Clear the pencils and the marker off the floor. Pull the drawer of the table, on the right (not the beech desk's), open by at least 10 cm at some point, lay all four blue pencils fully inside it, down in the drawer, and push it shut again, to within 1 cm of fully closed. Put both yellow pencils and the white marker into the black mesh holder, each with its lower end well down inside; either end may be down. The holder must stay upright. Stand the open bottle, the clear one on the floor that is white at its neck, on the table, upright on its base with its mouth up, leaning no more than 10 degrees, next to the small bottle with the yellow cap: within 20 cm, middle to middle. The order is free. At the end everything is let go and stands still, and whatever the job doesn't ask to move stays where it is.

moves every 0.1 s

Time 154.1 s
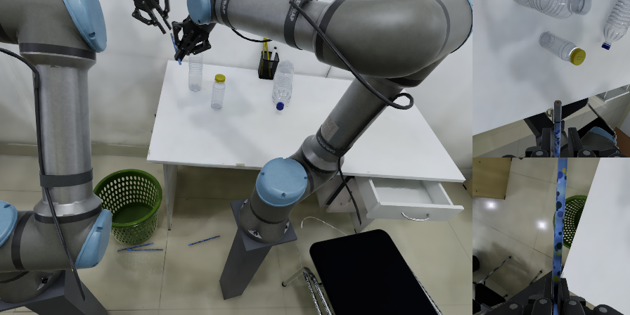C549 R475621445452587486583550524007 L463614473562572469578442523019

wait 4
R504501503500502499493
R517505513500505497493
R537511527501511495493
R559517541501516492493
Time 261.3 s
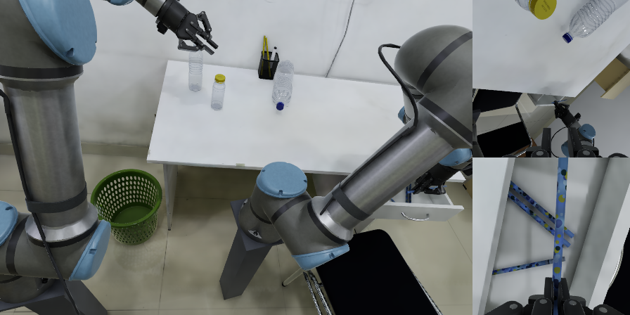C549 R695691390501600500523500403007 L502615455584553488546443568019

R500517500500498501493
R501517500
R505514501500492500493
R509512502500488500493
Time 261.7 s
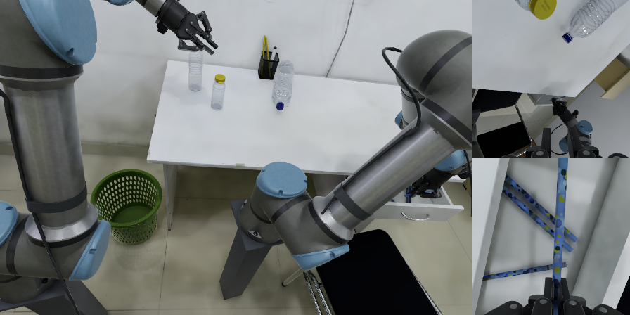C549 R696697391500600500529500404007 L502615455584553488546443568019

R512510503500482500493
R512510502500482500493
R512509502500481500493
R513509502500481500493
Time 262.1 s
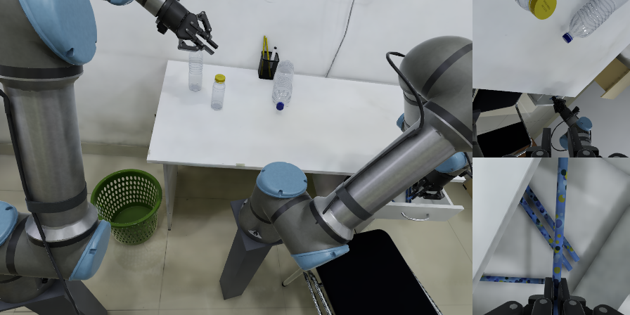C549 R700700391500600500550500413007 L502615455584553488546443568019

R513509503500481500493
R513510502500481500493
R513510502500482500493
R513510502500481500493
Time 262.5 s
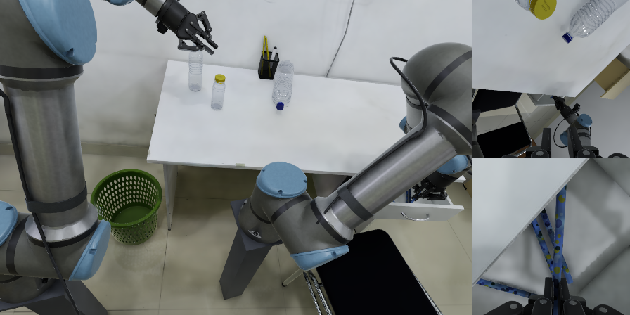C549 R705704392500600500569500428007 L502615455584553488546443568019

R512510502500481500493
R512509502500481500493
R513509502500482500493
R513509503500482500493
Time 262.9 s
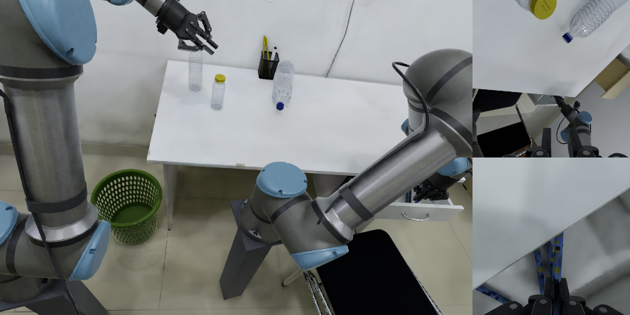C549 R709706393500600500582500443007 L502615455584553488546443568019

R511511502500484500493
R509512502500486500493
R505512500500492500493
R503510500500497500493
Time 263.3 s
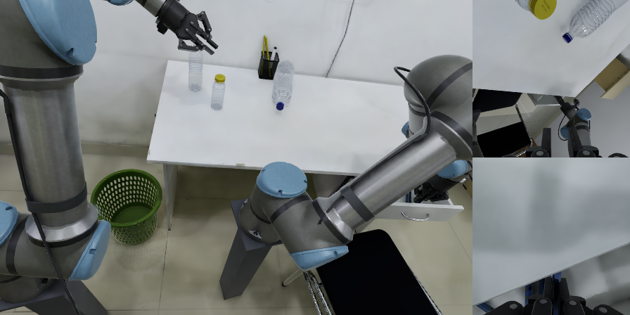C549 R713711394500600500591500459007 L502615455584553488546443568019

R500505500500500500514
R500502500500500500509
R500500500500500500509
hold
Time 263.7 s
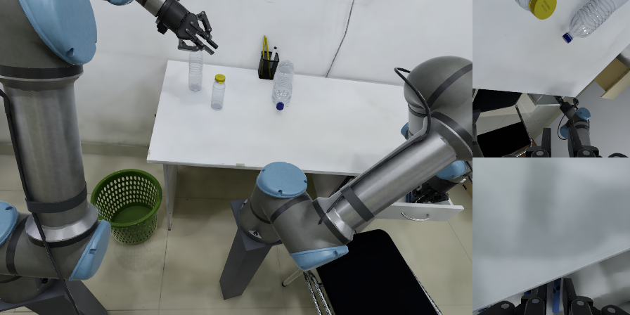C549 R712712394500600500591500459017 L502615455584553488546443568019

R500495500
R500490500
R500486500
R501484501
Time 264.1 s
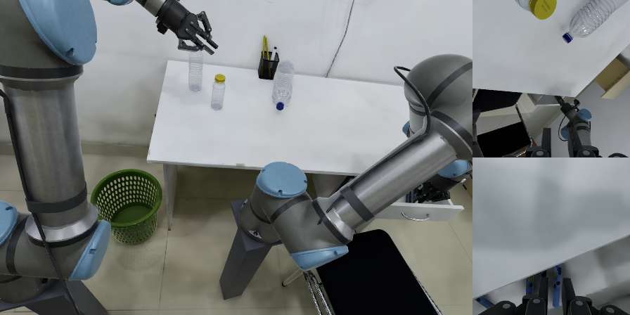C549 R712709394499600500591500459016 L502615455584553488546443568019

R501484501
R501484501
R500485500
R500484500
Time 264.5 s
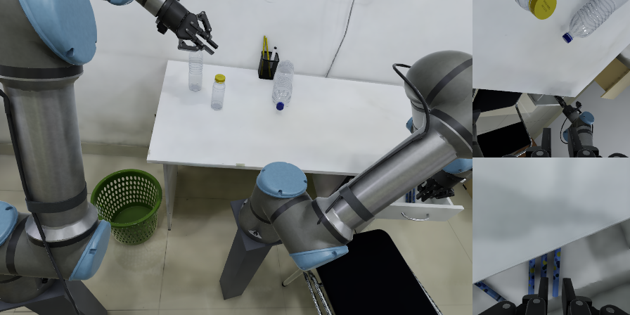C549 R712704394499600500591500459016 L502615455584553488546443568019

R501484500
R501484501
R501485501
R500485500
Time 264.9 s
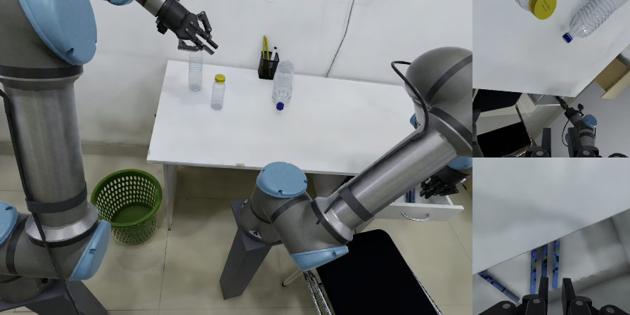C549 R712699394499600500591500459016 L502615455584553488546443568019

R500490500
R500494500
R501498501
R501498500
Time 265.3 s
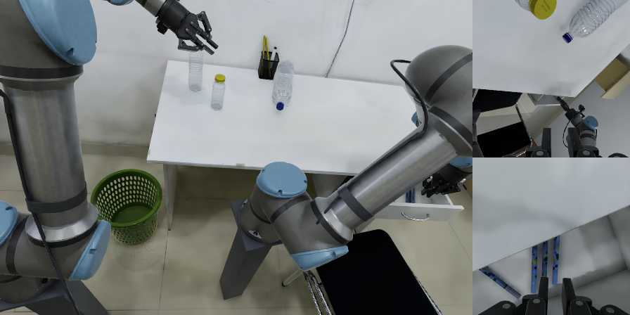C549 R713697394500600500591500459016 L502615455584553488546443568019

hold
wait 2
R498498500502501500500
R495492499507503501500
R491482499514506501500
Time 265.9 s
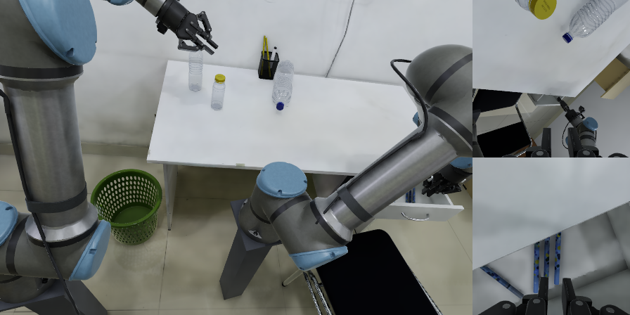C549 R712695394499600505590503457016 L502615455584553488546443568019

R488472498520509502500
R484461498525511502500
R483452498528512502500
R482444497530511501500
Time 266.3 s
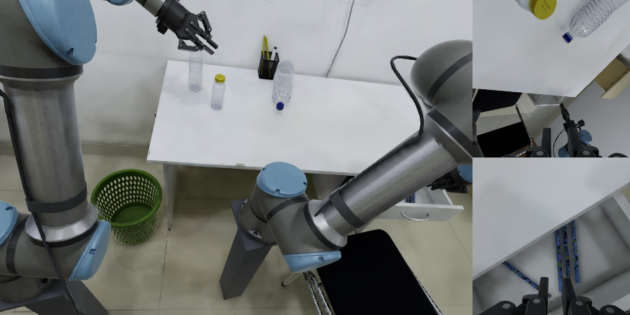C549 R707683393499595531584517449016 L502615455584553488546443568019

R482440496529510500500
R481440494527509500500
R483445494524507500500
R486455494519505499500
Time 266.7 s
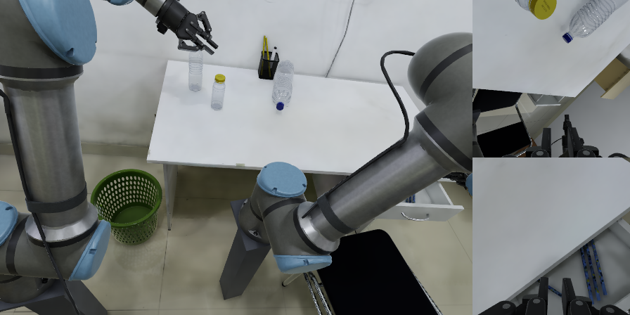C549 R700660391505577564578536449016 L502615455584553488546443568019

R491471496512503499500
R495487498505502499500
R499497500
hold
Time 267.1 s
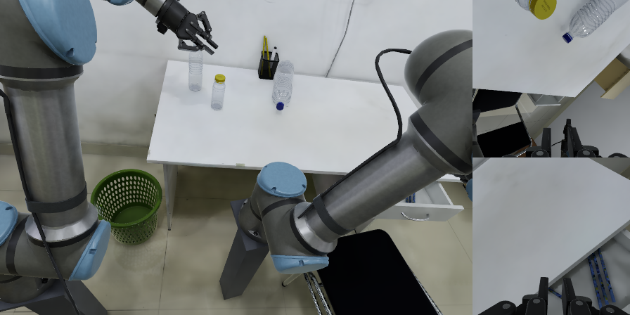C549 R698654390508572569578539451016 L502615455584553488546443568019

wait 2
R500502501501500501500
R500506503504501504500
R500513506508502508500
R500519507513504512500
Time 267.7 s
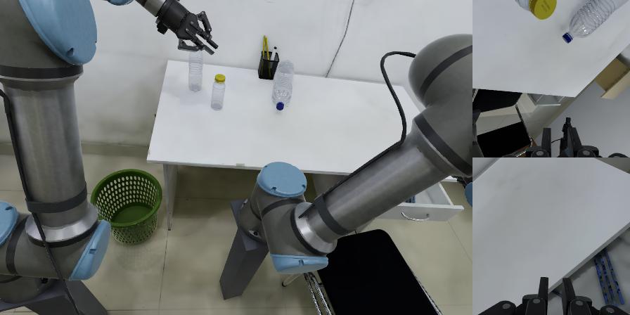C549 R698657392505568574574547452016 L502615455584553488546443568019

R500523508517506515500
R500525506520507518500
R500526504523508521500
R500526500525509522500
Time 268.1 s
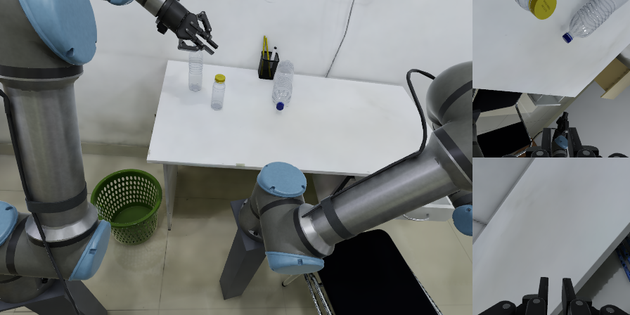C549 R698665394499547588556573462016 L502615455584553488546443568019

R499525495527509524500
R498524488528509524500
R498522482529509525500
R498520476529509524500
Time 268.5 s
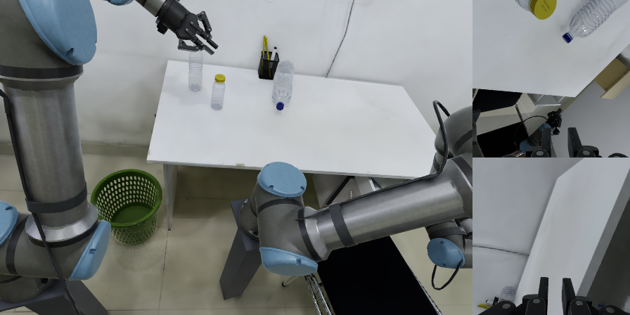C549 R697673389501512599527595488016 L502615455584553488546443568019

R497518471528508522500
R497517467527507520500
R496515466525506518500
R495514467522505516500
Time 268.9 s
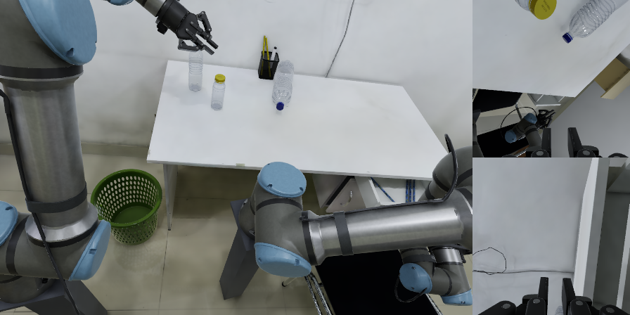C549 R696679378510480597503598520016 L502615455584553488546443568019

R495511470518505512500
R496509476514504509500
R497506485509502506500
R498504493504501503500
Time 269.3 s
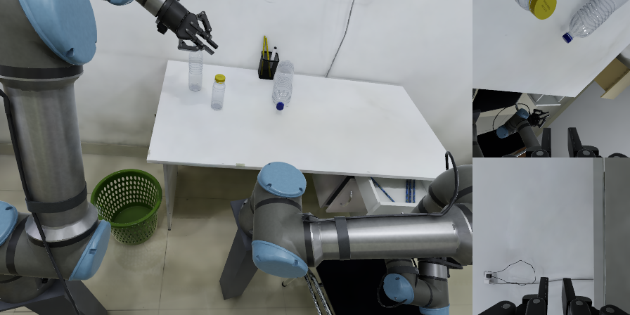C549 R694682370517466593494593535016 L502615455584553488546443568019

R499502498
hold
hold
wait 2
R506515495501501500500
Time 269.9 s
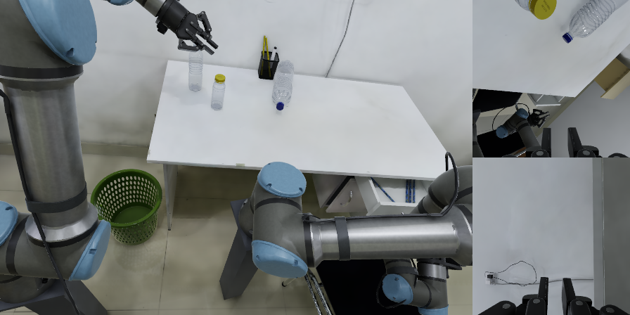C549 R694682370518466592494593536016 L502615455584553488546443568019

R516546484503504499500
R523575474505507499500
R518571475504508499500
R508540486502504500500
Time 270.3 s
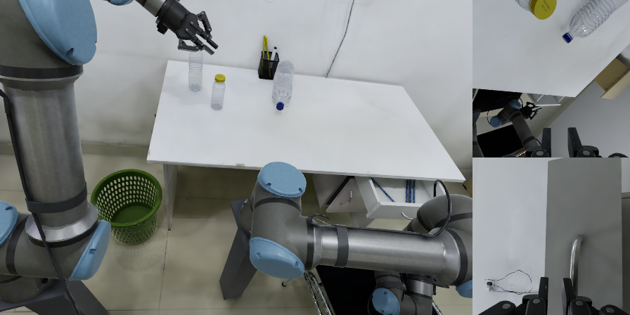C549 R701704362524461589498592540016 L502615455584553488546443568019

R502511496
hold
hold
hold
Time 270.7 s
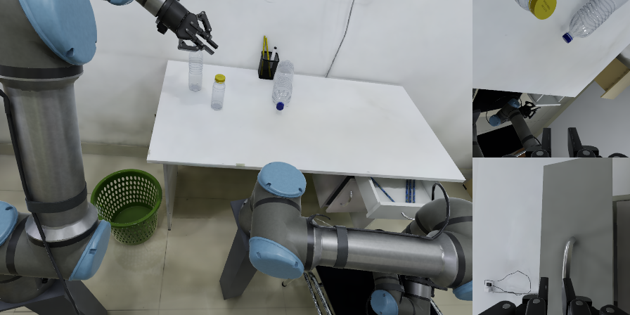C549 R701705362524461589498591540016 L502615455584553488546443568019

R500501506500500500484
R500501511500500500484
R499500516500500500485
R499498516
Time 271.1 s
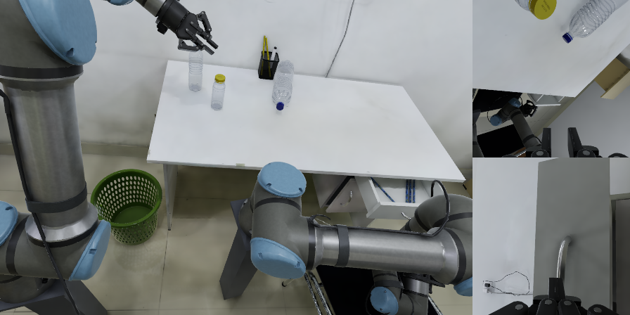C549 R701706365524461589498592540000 L502615455584553488546443568019

R499498514
R500499512
R500499512
R500499514
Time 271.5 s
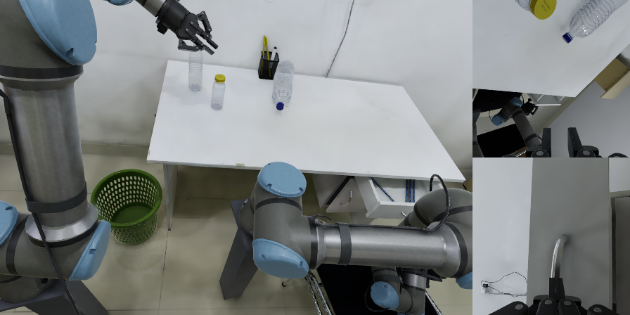C549 R701706369524461589498592540000 L502615455584553488546443568019

R500498516
R500498517
R500498513
R499498514
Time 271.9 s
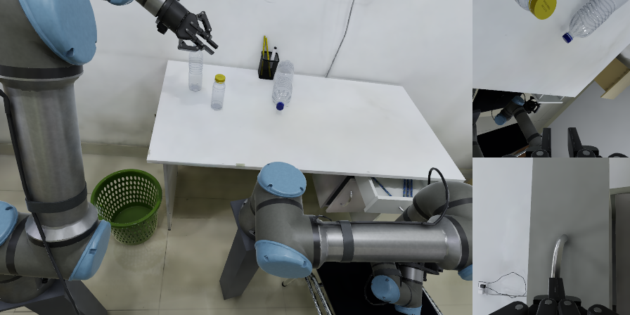C549 R700706375524461589498592540000 L502615455584553488546443568019

R500498514
R499498515
R500498514
R500498515
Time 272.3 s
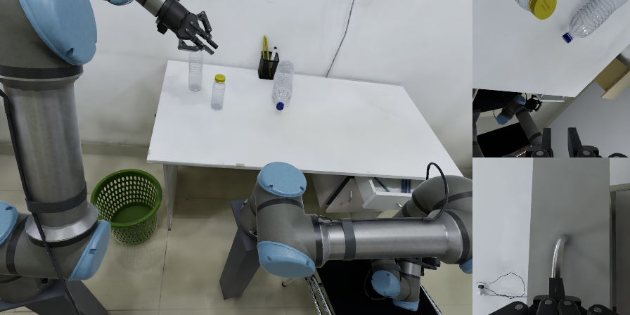C549 R700706380524461589498592540000 L502615455584553488546443568019

R500499514
R500498514
R499499515
R500498515
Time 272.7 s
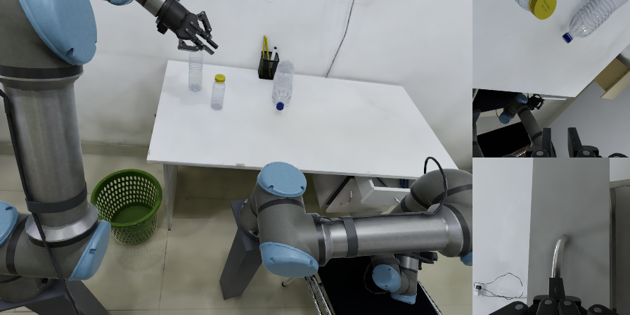C549 R700706384524461589498592540000 L502615455584553488546443568019

R500498514
R500498515
R499498514
R499499515
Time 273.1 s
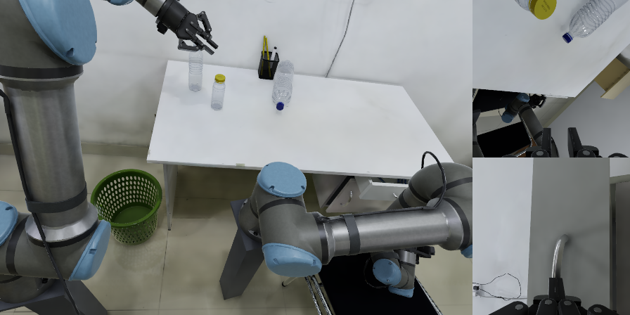C549 R700706390524461589498592540000 L502615455584553488546443568019

R500499515
R500499515
R500498514
R499498515
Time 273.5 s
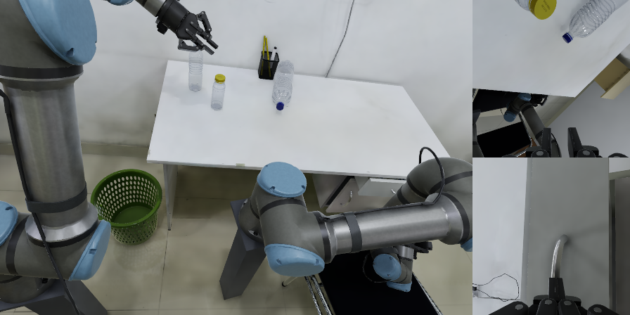C549 R700706395524461589498592540000 L502615455584553488546443568019

R499498514
R500498514
R500498515
R500498515
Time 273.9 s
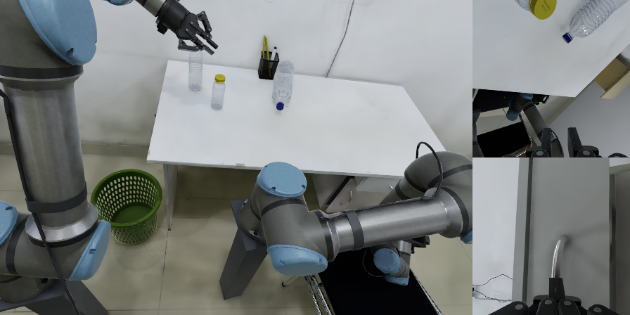C549 R700706400524461589498592540000 L502615455584553488546443568019

R499498514
R500498515
R499498514
R500498515
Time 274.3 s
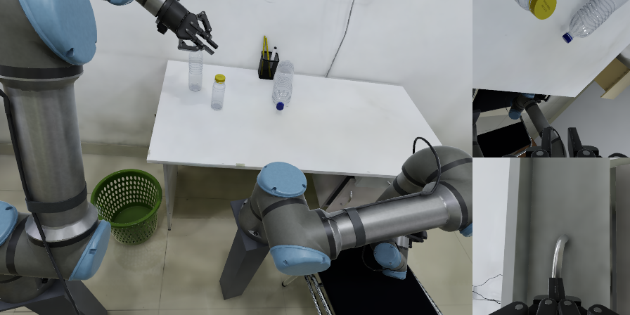C549 R700706404524461589498592540000 L502615455584553488546443568019

R500499515
R500499515
R500498514
R500498515
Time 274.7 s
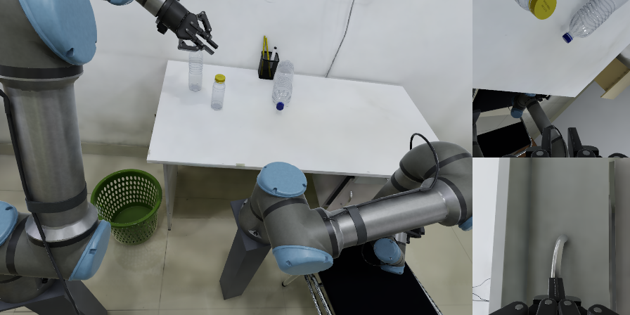C549 R700706409524462589498592540000 L502615455584553488546443568019

R500498514
R500498514
R500498515
R500498515
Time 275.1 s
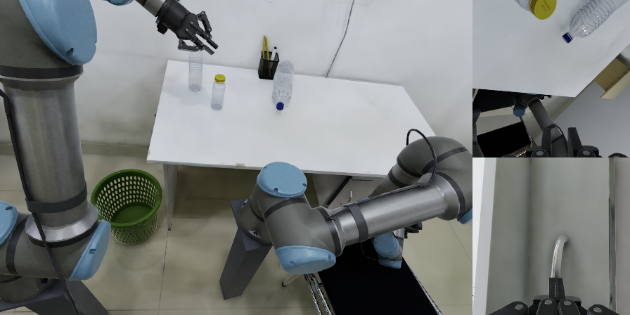C549 R699706414524462589498592540000 L502615455584553488546443568019

R500498515
R500498515
R500498515
R500498512
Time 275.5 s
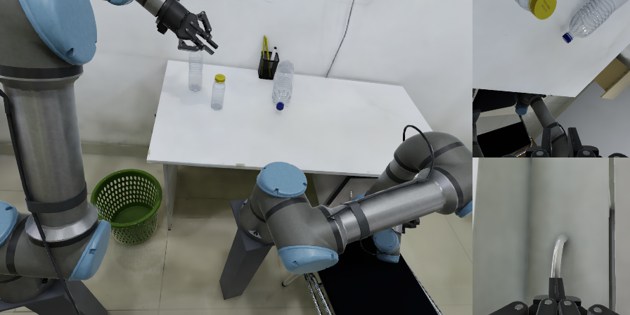C549 R699706419524462589498592540000 L502615455584553488546443568019

R500498508
R500498506
R501498503
R501498502
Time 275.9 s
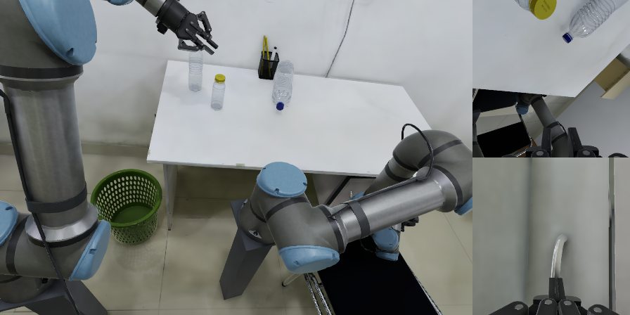C549 R699706421524462589498592540000 L502615455584553488546443568019

R501498501
R500498501
R500498496
R500498491
R500499486
R501500485
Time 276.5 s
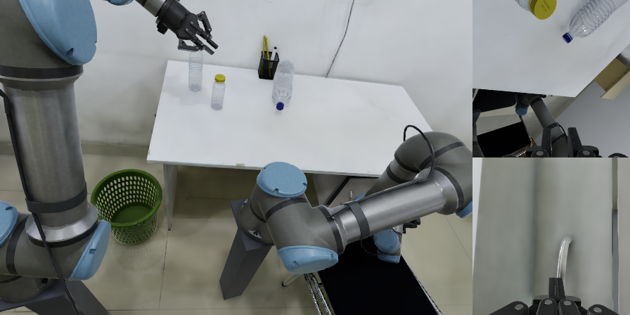C549 R699705418524461589498592540000 L502615455584553488546443568019

R500500490
R500501490
R499501491
R500501489
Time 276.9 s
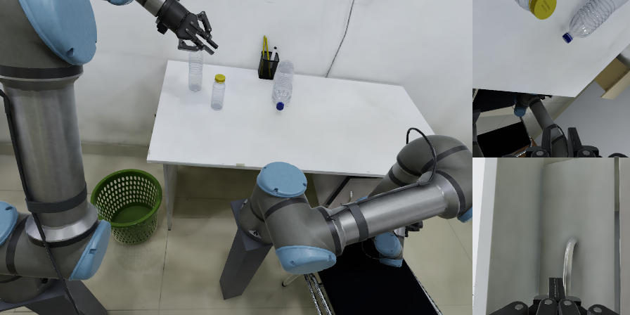C549 R700705414524461589499592540000 L502615455584553488546443568019

R499499489500500500518
R500497488500500500518
R500492490500500500517
R500487493500500500505
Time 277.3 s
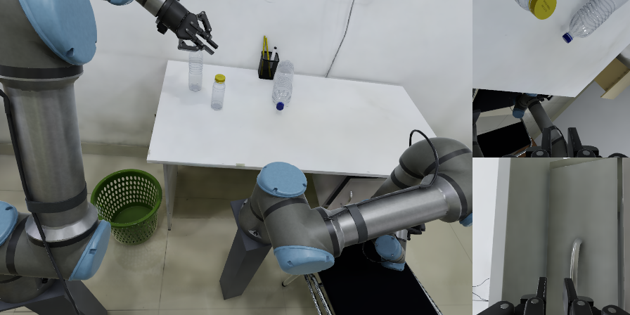C549 R700703411524461589499591540018 L502615455584553488546443568019

R500485495
R500486496
R500492497
R499497499
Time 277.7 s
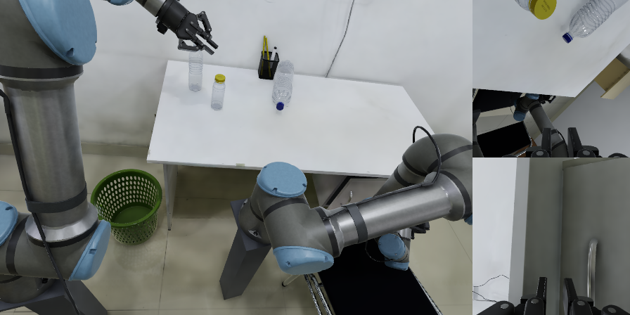C549 R700699410524461589499591540018 L502615455584553488546443568019

hold
hold
hold
hold
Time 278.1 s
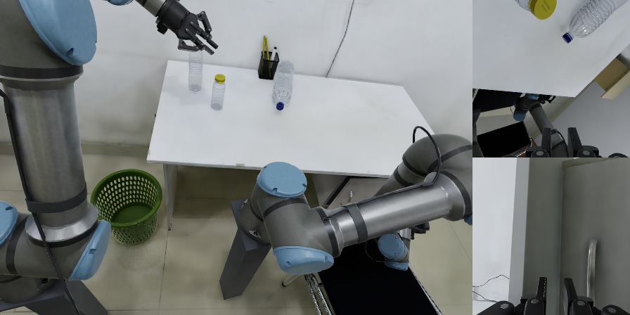C549 R700699410524461589499591540018 L502615455584553488546443568019

hold
hold
hold
hold
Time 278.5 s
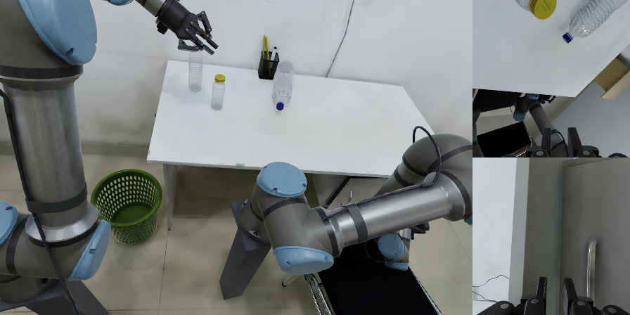C549 R700699410524461589499592540018 L502615455584553488546443568019

hold
hold
hold
hold
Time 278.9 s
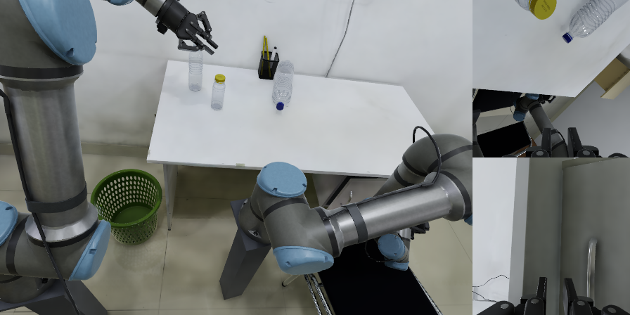C549 R700699410524461589499591540018 L502615455584553488546443568019

done
